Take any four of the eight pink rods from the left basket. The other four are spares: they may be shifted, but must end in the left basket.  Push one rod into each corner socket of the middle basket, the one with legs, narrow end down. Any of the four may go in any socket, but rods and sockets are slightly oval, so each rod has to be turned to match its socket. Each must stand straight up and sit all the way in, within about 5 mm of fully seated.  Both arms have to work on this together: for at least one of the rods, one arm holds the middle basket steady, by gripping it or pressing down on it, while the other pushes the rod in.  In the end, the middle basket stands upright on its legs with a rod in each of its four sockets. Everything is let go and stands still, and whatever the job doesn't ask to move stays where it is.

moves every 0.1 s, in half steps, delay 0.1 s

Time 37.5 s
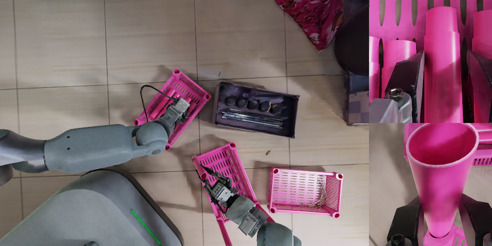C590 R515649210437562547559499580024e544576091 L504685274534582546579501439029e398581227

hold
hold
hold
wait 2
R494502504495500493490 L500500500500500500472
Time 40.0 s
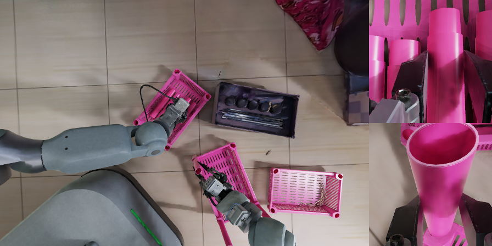C590 R513652212444572541559500581030e545577094 L503683274533583546580501439024e396580228

R516480486500500500505 L508384497489500487490
R530464477 L520358492473500470490
R536454474 L532348481455500457490
R540448480517502480500 L552360464446500447490
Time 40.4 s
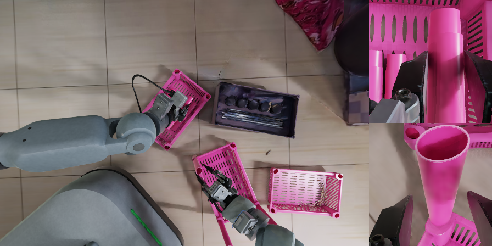C590 R517647209444572541559500581040e547574090 L505660271545584531579479442024e386572232

R539444489536502460500 L575378442440500442490
R518442491543498457500 L582408423435500442490
R510446498543498455500 L587422423433500443490
R506450501544498453500 L588442417435500446490
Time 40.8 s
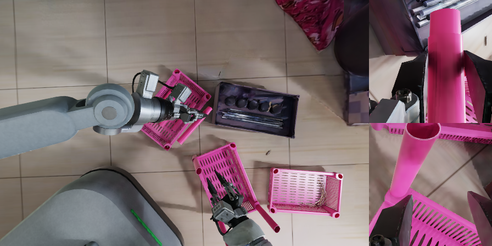C590 R526638208466573560555464575040e547566075 L522635257578562495557426464024e379567233

R503452499543498455500 L589452420441498449490e544540484
R503454499543498457500 L581468422450498461490e547534495
R503458499543498457500 L568488429463500472490
R508454506549500449500 L553492444476500481490
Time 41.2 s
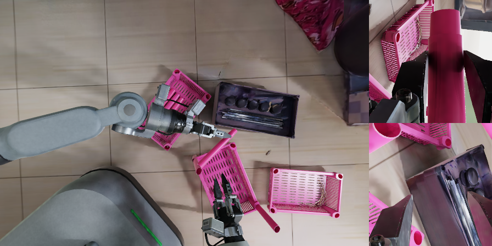C590 R530627209490557582535425557040e542559062 L539625240594527477527404499023e387574229

R514448512555500441500 L541502456485500490490
R508484538536500460500 L522500480494500495490e515496523
R506520564517502480500 L508502493e502484539
R510520568509502491500 L497504501
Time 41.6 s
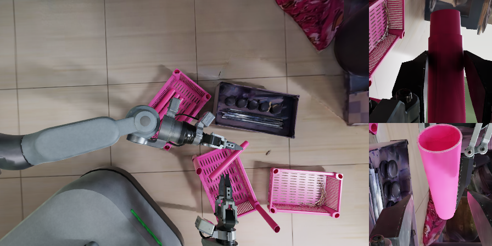C590 R532620216504529595505404529040e536561060 L546624233595517475520402508023e392578227

R508520549
R506514523
R501504507 Le500492513
R499504497 Le500492513
